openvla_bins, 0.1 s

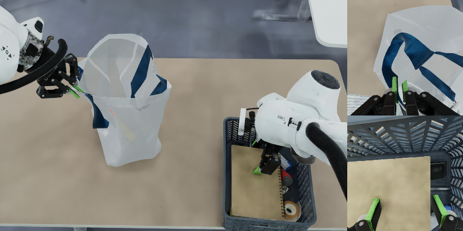R 231 124 1115, -31 59 74, 8 -77 64, 80. L -254 -64 1032, 43 43 79, 65 -76 5, 7. Camera 1045, 0 -56 -83

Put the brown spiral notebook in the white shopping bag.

128 130 128 121 128 128 255 128 128 128 128 128 128 0
